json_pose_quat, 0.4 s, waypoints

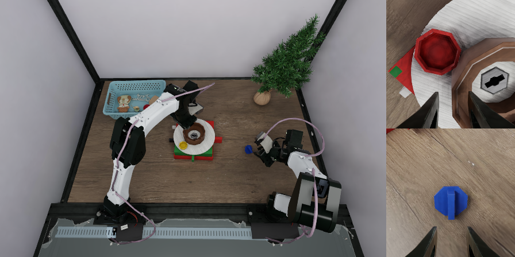R 257 -278 54, 48 46 -75, 71 -71 1, 27. L 364 42 111, 10 -9 -99, -69 -72 -1, 26. Camera -168 -8 952, 52 2 -85, 0 -100 -2
{"right": {"position": [0.257, -0.278, 0.054], "rotation": [0.131, -0.862, -0.359, -0.332], "gripper": 0.027}, "left": {"position": [0.364, 0.042, 0.111], "rotation": [0.022, 0.925, -0.374, 0.063], "gripper": 0.026}}

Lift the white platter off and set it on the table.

{"right": {"position": [0.254, -0.277, 0.052], "rotation": [0.140, -0.863, -0.356, -0.329], "gripper": 0.028}, "left": {"position": [0.366, 0.040, 0.106], "rotation": [0.027, 0.926, -0.373, 0.062], "gripper": 0.028}}
